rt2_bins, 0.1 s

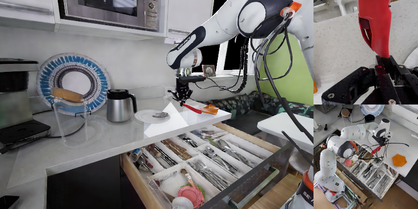R 657 -36 105, -7 -7 -99, 18 98 -8, 14. Camera -33 553 378, 82 -48 -30, -49 -87 4

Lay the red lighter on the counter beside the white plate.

0 137 123 127 128 130 128 255
